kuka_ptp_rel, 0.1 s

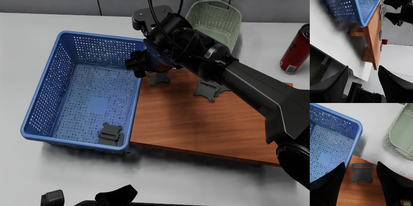R joints 44 123 -107 -15 56 33, 397 27 149, 42 13 -90, 30 -95 0, 64. L joints -111 77 -9 -88 -60 -60, 93 69 147, 67 -60 -44, 33 -29 90, 58. Camera -2 11 691, 48 2 -88, 5 -100 0

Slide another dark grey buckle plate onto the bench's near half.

R: PTP_REL {A1 0.04, A2 -0.62, A3 2.09, A4 -0.63, A5 -1.97, A6 0.85}
R: GRIP(64.4)
L: GRIP(58.4)
